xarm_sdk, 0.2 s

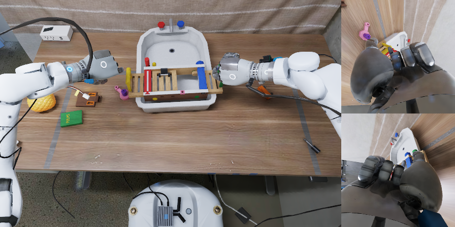R 682 -186 198, 89 3 -45, 4 -100 0, 34, tips -51 -140 234, -47 -182 234, -20 -142 134, 1 -143 131, 21 -149 123. L 658 234 192, 59 24 -77, 58 -79 21, 39, tips -68 141 220, -67 191 221, -32 149 122, -11 150 120, 9 156 112. Camera 158 9 845, 46 1 -89, -1 -100 -1
right.set_servo_cartesian([681.9, -186.2, 198.3, 179.9, -63.1, 2.3])
right.set_gripper_position(301)
right.move_thumb(-50.8, -140.0, 234.0)
right.move_index(-47.4, -181.5, 233.9)
right.move_middle(-19.9, -142.2, 134.3)
right.move_ring(1.1, -143.1, 130.9)
right.move_little(20.8, -148.5, 123.4)
left.set_servo_cartesian([658.3, 233.8, 191.6, 165.1, -37.2, 45.6])
left.set_gripper_position(353)
left.move_thumb(-68.5, 141.0, 219.9)
left.move_index(-67.3, 190.7, 220.5)
left.move_middle(-31.7, 149.1, 122.3)
left.move_ring(-10.6, 150.5, 119.6)
left.move_little(9.0, 156.4, 112.4)

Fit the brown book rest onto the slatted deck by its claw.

right.set_servo_cartesian([681.7, -186.1, 198.3, 179.9, -63.1, 2.2])
right.set_gripper_position(319)
right.move_thumb(-50.4, -140.8, 233.8)
right.move_middle(-19.9, -142.2, 134.2)
left.set_servo_cartesian([659.4, 253.5, 179.2, 166.0, -30.9, 52.4])
left.set_gripper_position(419)
left.move_thumb(-69.0, 139.8, 220.1)
left.move_index(-67.9, 192.2, 220.7)
